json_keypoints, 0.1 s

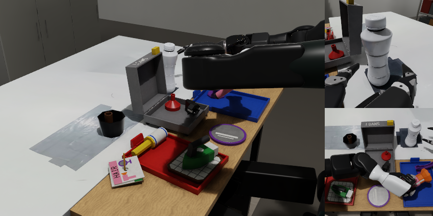R 630 -208 116, 41 87 -26, 90 -43 1, 71, tips 22 51 204, 19 140 201, 3 68 134, -20 76 137, -43 84 138. L 354 -105 151, 30 -77 -56, -90 -42 9, 41, tips 5 82 186, 9 144 182, 20 97 133, 42 104 129, 65 111 125. Camera 57 906 578, 45 -76 -48, -86 -51 1
{"right": {"points": [580.1, -312.2, 147.5, 588.9, -188.3, 115.4, 670.9, -227.1, 116.2], "thumb": [22.2, 51.2, 203.7], "index": [18.9, 139.6, 201.0], "middle": [3.3, 68.4, 134.4], "ring": [-20.2, 76.2, 136.7], "little": [-43.0, 84.5, 138.0]}, "left": {"points": [318.4, -13.0, 218.3, 326.8, -118.1, 153.4, 381.8, -92.5, 147.8], "thumb": [5.2, 81.6, 185.5], "index": [9.5, 143.9, 181.7], "middle": [19.6, 96.7, 132.6], "ring": [41.8, 103.6, 128.8], "little": [64.6, 110.9, 125.5]}}

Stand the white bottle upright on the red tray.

{"right": {"points": [580.1, -312.4, 147.4, 586.4, -187.3, 115.3, 673.2, -228.3, 116.3], "thumb": [22.2, 51.9, 203.8], "index": [18.8, 138.7, 201.2], "middle": [3.4, 68.4, 134.4]}, "left": {"points": [313.3, -28.7, 209.2, 332.9, -128.0, 139.8, 380.0, -108.6, 144.2], "thumb": [5.2, 81.5, 185.5], "index": [9.5, 144.4, 181.8]}}
